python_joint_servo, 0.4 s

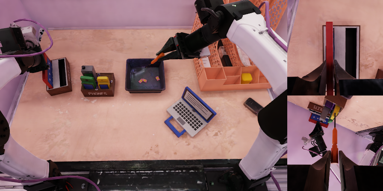R joints 18 109 107 -65 -34 93, 373 -52 245, 13 63 -76, -90 -24 -35, 13. L joints 15 102 70 -12 1 0, 447 422 107, 68 18 -71, 26 -96 1, 11. Camera -24 18 701, 48 -1 -88, -1 -100 0
right.servo_j([0.323, 1.903, 1.869, -1.133, -0.594, 1.621])
right.gripper.move(0.013)
left.servo_j([0.255, 1.774, 1.216, -0.216, 0.013, -0.006])
left.gripper.move(0.011)

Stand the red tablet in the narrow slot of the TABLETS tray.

right.gripper.move(0.000)
left.servo_j([0.255, 1.787, 1.212, -0.203, 0.017, 0.002])
left.gripper.move(0.000)
